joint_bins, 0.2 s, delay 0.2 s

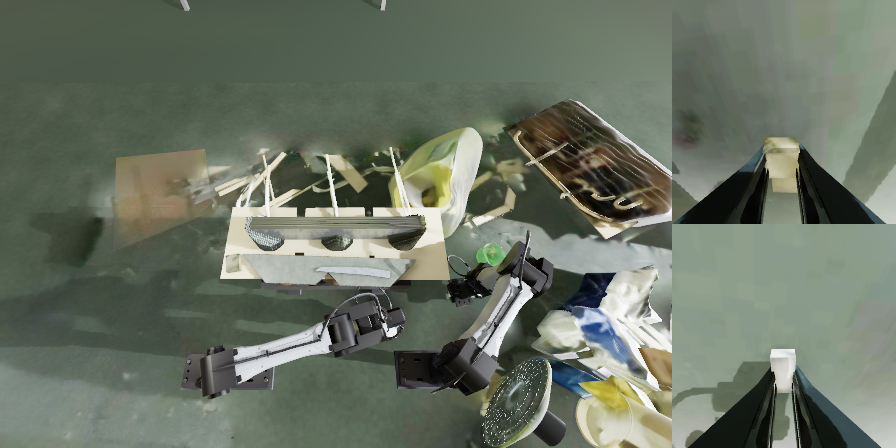R joints -45 186 93 2 -1 37, 233 -478 14, 0 2 -100, -99 -15 0, 19. L joints -73 192 116 -14 -1 24, 117 -129 14, 2 1 -100, -99 12 -2, 29. Camera 57 -2 1138, 41 0 -91, -1 -100 0

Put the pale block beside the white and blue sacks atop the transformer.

130 102 106 127 129 128 0 129 98 88 142 128 133 0
